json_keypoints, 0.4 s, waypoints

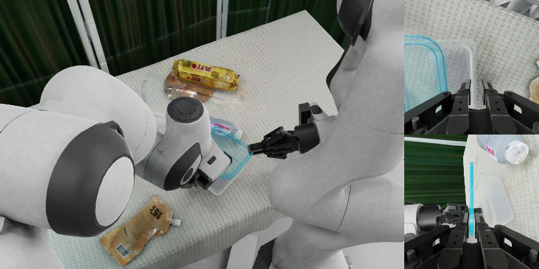R 267 -278 104, 36 91 -21, -8 -19 -98, 8. L 284 -117 57, 3 -9 -100, -33 94 -9, 16. Camera -141 101 981, 49 -26 -83, -48 -88 0
{"right": {"points": [223.5, -386.8, 128.9, 268.2, -275.1, 117.4, 265.9, -280.5, 90.1]}, "left": {"points": [280.5, -107.2, 176.2, 277.8, -100.7, 55.1, 289.4, -134.2, 58.3]}}

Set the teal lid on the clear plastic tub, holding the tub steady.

{"right": {"points": [223.4, -386.6, 128.3, 267.7, -275.6, 113.5, 266.0, -279.5, 93.5]}, "left": {"points": [280.4, -103.5, 178.2, 275.8, -91.3, 56.6, 290.8, -135.9, 60.7]}}
